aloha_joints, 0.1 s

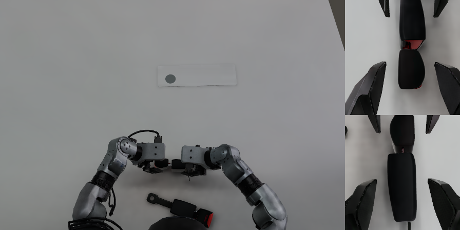R joints -64 -35 46 20 19 22 59, 314 -15 54, 3 68 -73, 100 -6 -1, 54. L joints -65 43 -47 28 -15 14 -72, 318 61 55, -5 -65 -76, -100 6 2, 55. Camera 75 20 1020, 39 0 -92, 1 -100 0
[-1.135, 0.745, -0.823, 0.483, -0.264, 0.252, -1.259, 0.67, -1.109, -0.612, 0.811, 0.346, 0.327, 0.389, 1.034, 0.66]

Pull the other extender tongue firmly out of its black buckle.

[-1.123, 0.731, -0.837, 0.507, -0.247, 0.228, -1.247, 0.65, -1.094, -0.600, 0.821, 0.370, 0.314, 0.366, 1.020, 0.66]
